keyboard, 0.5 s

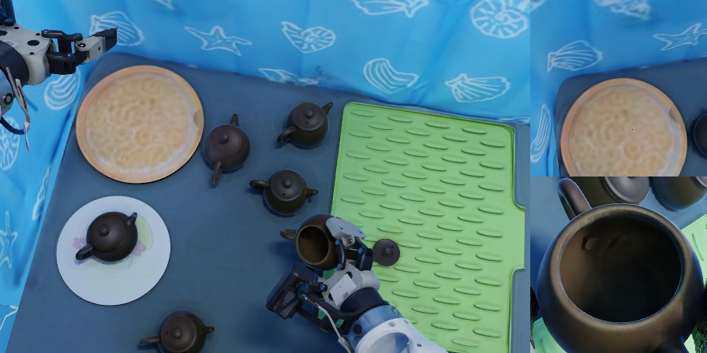R 80 811 152, -40 46 79, 52 -60 61, 87. L -240 585 380, 30 50 81, 95 -5 -32, 120. Camera 920, 0 95 30, 100 0 0

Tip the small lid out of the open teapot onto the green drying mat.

R> a37 f13 s22 k11 e7 j31 x27
